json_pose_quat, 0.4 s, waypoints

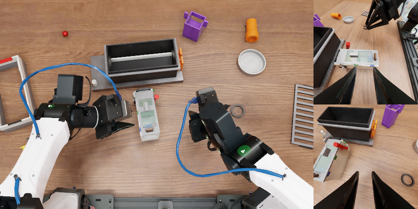R 260 -85 116, 62 29 -73, 35 -94 -7, 29. L 236 106 132, 13 -79 -60, -98 -19 3, 37. Camera 28 35 895, 31 -1 -95, 0 -100 1
{"right": {"position": [0.260, -0.085, 0.116], "rotation": [0.097, -0.918, -0.152, -0.354], "gripper": 0.029}, "left": {"position": [0.236, 0.106, 0.132], "rotation": [0.295, 0.694, -0.565, 0.335], "gripper": 0.037}}

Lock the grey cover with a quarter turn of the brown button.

{"right": {"position": [0.258, -0.244, 0.081], "rotation": [0.164, -0.837, -0.284, -0.438]}, "left": {"position": [0.221, 0.067, 0.154], "rotation": [0.123, 0.754, -0.628, 0.152], "gripper": 0.036}}
